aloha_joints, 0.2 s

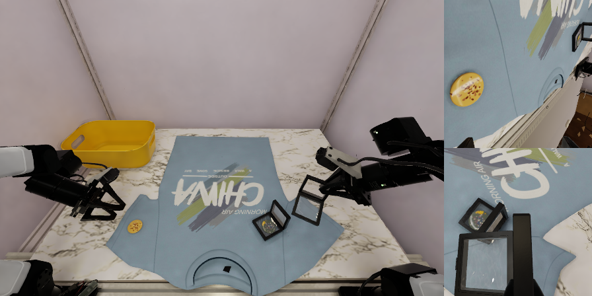R joints 9 58 53 -58 -31 -46, 212 -281 176, 31 56 -77, 88 -48 0, 10. L joints 6 80 45 -67 50 13, 187 292 104, -3 -77 -64, 0 -64 77, 65. Camera -85 -1 561, 77 -1 -64, 0 -100 1
[0.107, 1.403, 0.792, -1.169, 0.880, 0.234, 0.69, 0.160, 1.013, 0.920, -1.013, -0.541, -0.794, 0.10]

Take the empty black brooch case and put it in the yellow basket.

[-0.152, 1.378, 0.942, -0.841, 0.800, -0.216, 0.70, 0.274, 1.194, 1.044, -0.799, -0.650, -0.677, 0.06]
